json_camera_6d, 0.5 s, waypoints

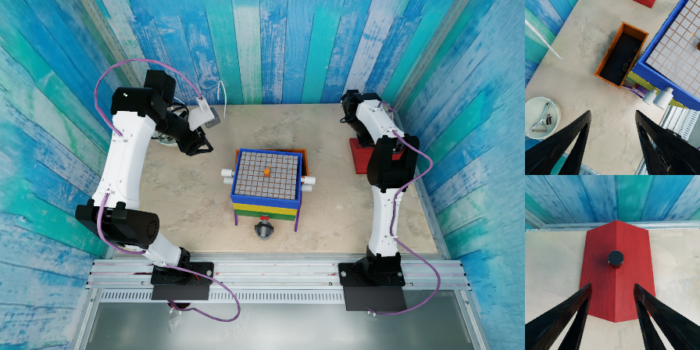R 429 -135 921, 68 32 66, 1 89 -45, 51. L -167 -97 702, 46 21 86, 47 77 -43, 59. Camera 852, -2 -49 -87
{"right": {"position": [0.429, -0.135, 0.921], "rotation": [0.731, -0.313, -0.606, 0.008, 0.893, -0.450], "gripper": 0.051}, "left": {"position": [-0.167, -0.097, 0.702], "rotation": [0.752, -0.610, -0.251, 0.475, 0.765, -0.435], "gripper": 0.059}}

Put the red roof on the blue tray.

{"right": {"position": [0.441, -0.128, 0.925], "rotation": [0.695, -0.345, -0.631, -0.004, 0.876, -0.483], "gripper": 0.052}, "left": {"position": [-0.167, -0.097, 0.702], "rotation": [0.752, -0.609, -0.253, 0.473, 0.766, -0.435], "gripper": 0.058}}
